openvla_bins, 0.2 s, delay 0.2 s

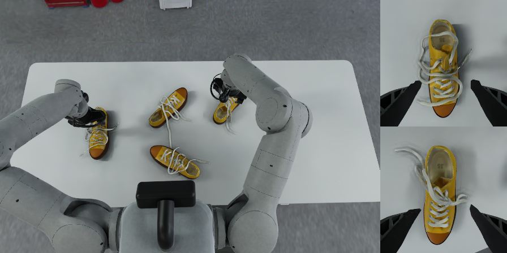R 165 -126 1168, 2 27 96, -85 -50 16, 82. L -401 -9 1101, -1 34 94, 100 -2 2, 82. Camera 1157, 2 -34 -94

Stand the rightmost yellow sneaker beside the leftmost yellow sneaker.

128 129 128 128 128 127 255 128 128 128 128 128 128 255
